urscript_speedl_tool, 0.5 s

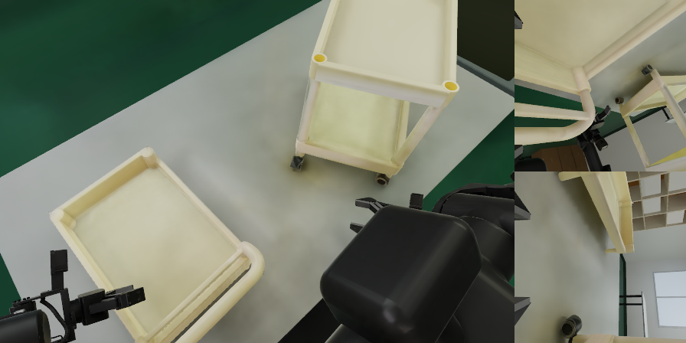R 284 889 378, -92 22 32, 35 9 93, 74. L -250 752 140, 83 41 38, 51 -84 -21, 100. Camera 980, 0 86 51, 100 0 0

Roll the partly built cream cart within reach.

speedl(in_tool([0.018, 0.089, -0.076, -0.19, 0.08, 0.05]), a=5) # right
rq_move(75) # right
speedl(in_tool([-0.002, -0.028, -0.066, 0.02, 0.31, -0.16]), a=5) # left
rq_move(15) # left
